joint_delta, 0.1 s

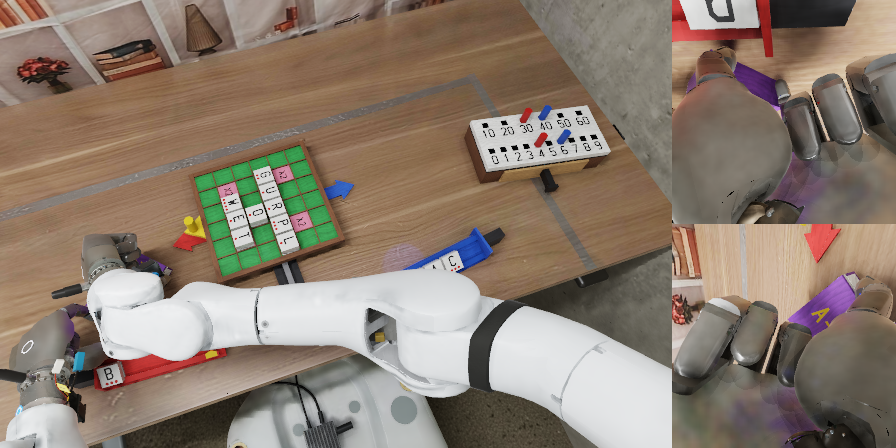R joints -6 10 -82 -59 -81 -6 49, 554 215 45, 47 -51 -72, -75 -67 -1, 76, tips -74 -122 232, -71 -214 231, -30 -138 133, -6 -138 135, 8 -150 123. L joints -30 74 142 -123 -37 33 56, 470 312 15, 16 -20 -97, 77 64 0, 50, tips -69 136 222, -71 199 223, -35 150 122, -17 156 123, 5 158 114. Camera 173 11 783, 41 -15 -90, -35 -94 0

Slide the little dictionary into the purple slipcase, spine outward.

R493505509506505486503492i500500500 L500500500500500500500499i500500500
